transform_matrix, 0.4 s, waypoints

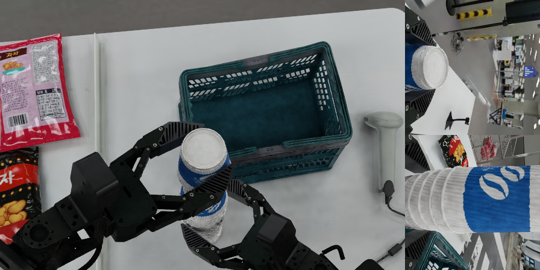R 373 -5 175, 62 71 -34, 75 -66 0, 85. L 384 -35 424, 49 -84 -25, -86 -51 2, 62. Camera 132 6 1170, 34 -3 -94, -9 -100 0
right matrix: 0.228 0.750 0.621 0.373 0.253 -0.661 0.706 -0.005 0.940 -0.004 -0.341 0.175; gripper: 0.085
left matrix: 0.148 -0.861 0.487 0.384 -0.205 -0.509 -0.836 -0.035 0.967 0.024 -0.252 0.424; gripper: 0.062

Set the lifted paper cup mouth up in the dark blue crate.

right matrix: 0.225 0.752 0.619 0.347 0.259 -0.659 0.706 -0.051 0.939 0.001 -0.343 0.201; gripper: 0.091
left matrix: 0.571 -0.729 0.377 0.461 0.091 -0.401 -0.912 -0.037 0.816 0.554 -0.162 0.441; gripper: 0.061
